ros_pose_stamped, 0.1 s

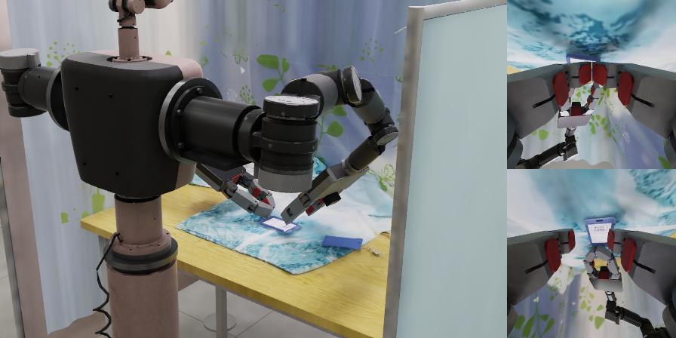R 521 -64 51, 15 69 -71, -98 20 -1, 70. L 526 28 29, 15 -85 -51, 98 17 0, 3. Camera -843 -989 752, 74 59 -33, 62 -78 0
right_pose: {position: {x: 0.5208, y: -0.0645, z: 0.0509}, orientation: {x: -0.585, y: 0.716, z: 0.238, w: 0.297}}
right_gripper: {position: 0.0703}
left_pose: {position: {x: 0.5257, y: 0.0283, z: 0.0290}, orientation: {x: 0.557, y: 0.665, z: -0.320, w: 0.381}}
left_gripper: {position: 0.0032}

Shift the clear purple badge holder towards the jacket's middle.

right_pose: {position: {x: 0.5209, y: -0.0646, z: 0.0507}, orientation: {x: -0.585, y: 0.716, z: 0.238, w: 0.297}}
right_gripper: {position: 0.0720}
left_pose: {position: {x: 0.5256, y: 0.0281, z: 0.0292}, orientation: {x: 0.557, y: 0.665, z: -0.320, w: 0.381}}
left_gripper: {position: 0.0028}
